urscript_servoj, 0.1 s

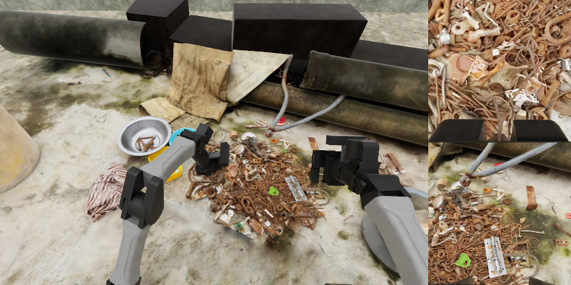R joints 0 72 71 -41 0 0, 338 -304 231, 74 1 -67, 1 -100 0, 74. L joints -24 131 115 -61 24 66, 430 83 70, 3 -45 -89, -100 3 -5, 4. Camera -51 34 848, 64 3 -76, 3 -100 -1
servoj([0.0022, 1.2631, 1.2422, -0.7177, -0.0084, -0.0068]) # right
rq_move(0) # right
servoj([-0.4108, 2.2817, 2.0015, -1.0623, 0.4144, 1.1572]) # left
rq_move(241) # left

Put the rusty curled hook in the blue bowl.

servoj([-0.4105, 2.2661, 2.0027, -1.0510, 0.4155, 1.1571]) # left
rq_move(255) # left
